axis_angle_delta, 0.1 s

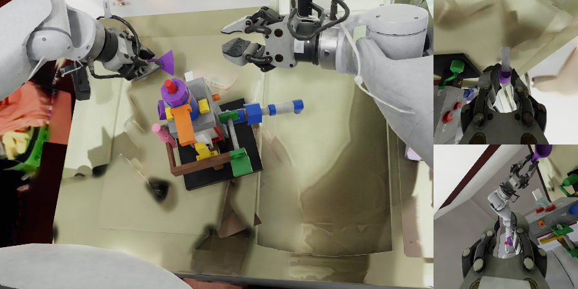R 492 -32 224, 14 99 -8, -59 2 -81, 22. L 533 161 77, 21 -33 -92, 93 35 9, 19. Camera 105 -205 847, 31 25 -92, 11 -97 -23

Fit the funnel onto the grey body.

right position: 0.0 0.0 0.0; gripper: 2.2
left position: -2.0 1.6 0.1; rotation: -0.17 -0.17 -0.97 2.1; gripper: 0.0
